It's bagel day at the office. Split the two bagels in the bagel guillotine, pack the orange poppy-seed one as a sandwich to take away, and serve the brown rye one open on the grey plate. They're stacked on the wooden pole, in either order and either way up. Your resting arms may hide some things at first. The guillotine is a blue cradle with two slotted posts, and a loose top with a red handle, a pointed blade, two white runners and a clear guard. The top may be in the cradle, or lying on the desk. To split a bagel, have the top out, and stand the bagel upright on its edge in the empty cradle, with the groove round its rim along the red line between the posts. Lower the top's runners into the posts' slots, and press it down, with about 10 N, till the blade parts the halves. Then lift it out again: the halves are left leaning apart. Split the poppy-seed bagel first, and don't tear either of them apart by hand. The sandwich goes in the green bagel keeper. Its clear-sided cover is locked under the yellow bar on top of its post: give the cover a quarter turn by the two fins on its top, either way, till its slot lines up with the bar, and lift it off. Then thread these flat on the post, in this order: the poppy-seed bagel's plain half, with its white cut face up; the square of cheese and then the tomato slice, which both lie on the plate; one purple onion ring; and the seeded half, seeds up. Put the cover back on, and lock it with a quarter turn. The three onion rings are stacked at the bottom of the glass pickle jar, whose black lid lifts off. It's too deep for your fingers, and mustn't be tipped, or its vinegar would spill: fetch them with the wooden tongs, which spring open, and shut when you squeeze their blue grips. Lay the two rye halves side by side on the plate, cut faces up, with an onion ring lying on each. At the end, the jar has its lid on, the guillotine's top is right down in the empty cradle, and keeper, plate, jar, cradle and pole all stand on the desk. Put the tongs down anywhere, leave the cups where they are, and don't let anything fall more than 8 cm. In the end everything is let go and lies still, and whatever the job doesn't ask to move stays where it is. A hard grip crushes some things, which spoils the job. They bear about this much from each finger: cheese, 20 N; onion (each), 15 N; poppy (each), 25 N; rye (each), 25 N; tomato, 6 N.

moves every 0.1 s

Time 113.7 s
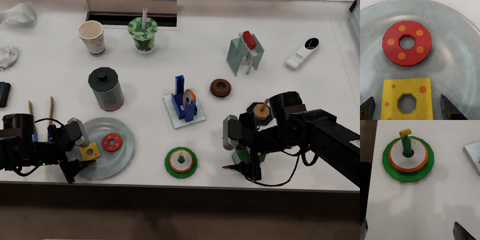C562 R532671318430571505508501600079 L443686323562571533547500412058

L500500500501500500480
L500499501500500500489
hold
hold
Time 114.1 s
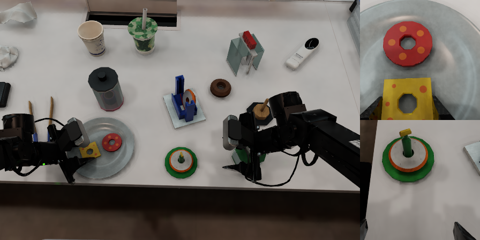C562 R532671318430571505508501600079 L443686323562571533547501412046

hold
L500500500500500500507
hold
L500494500
L500487500
L509476499
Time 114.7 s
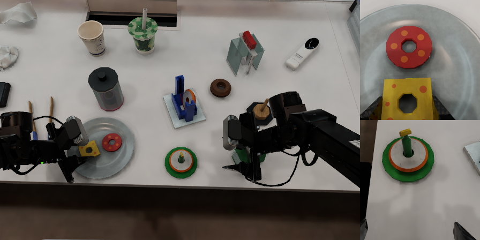C562 R532671318430571505508501600079 L444682323562571534547501412046

L517470497
L526473495
L530479495
L530484496
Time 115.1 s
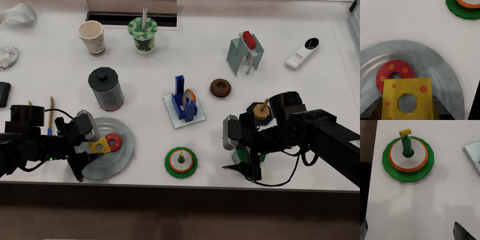C562 R532671318430571505508501600079 L454673322562571532545501411046

L531485498
L533486499
L532486500
L532487500
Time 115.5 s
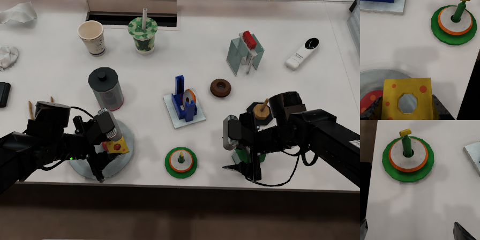C562 R532671318430571505508501600079 L467668320562572531545500411046

L534488500501498499500
L533488500
L534489501
L535491501
